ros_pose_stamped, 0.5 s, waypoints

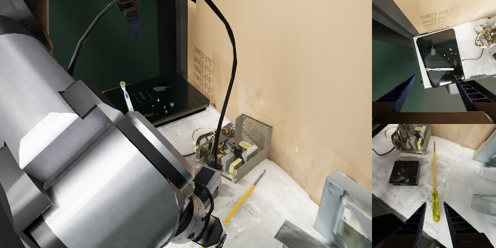R 294 -247 53, 54 35 -77, 54 -84 -1, 45. L 372 352 244, 26 -4 -97, -16 -99 0, 102. Camera 9 -743 716, 35 74 -57, 90 -43 0
right_pose: {position: {x: 0.2935, y: -0.2466, z: 0.0529}, orientation: {x: -0.902, y: -0.264, z: -0.328, w: 0.100}}
right_gripper: {position: 0.0451}
left_pose: {position: {x: 0.3716, y: 0.3518, z: 0.2440}, orientation: {x: 0.988, y: -0.081, z: 0.131, w: 0.010}}
left_gripper: {position: 0.1021}

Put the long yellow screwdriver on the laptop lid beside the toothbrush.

right_pose: {position: {x: 0.2951, y: -0.2479, z: 0.0191}, orientation: {x: -0.902, y: -0.264, z: -0.328, w: 0.098}}
right_gripper: {position: 0.0437}
left_pose: {position: {x: 0.3716, y: 0.3519, z: 0.2440}, orientation: {x: 0.988, y: -0.081, z: 0.131, w: 0.010}}
left_gripper: {position: 0.1034}
